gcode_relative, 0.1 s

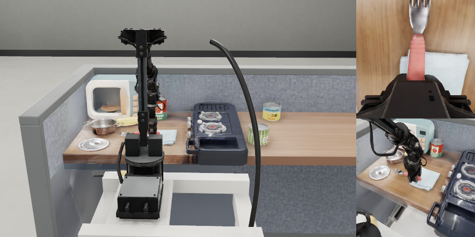R 279 5 41, 15 0 -99, 99 4 15, 22. Camera -903 -114 530, 94 3 -35, 3 -100 0

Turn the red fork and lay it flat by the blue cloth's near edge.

G91 G1 X0.4 Y0.0 Z-2.4 A0.0 B0.1 C0.5 S0.0
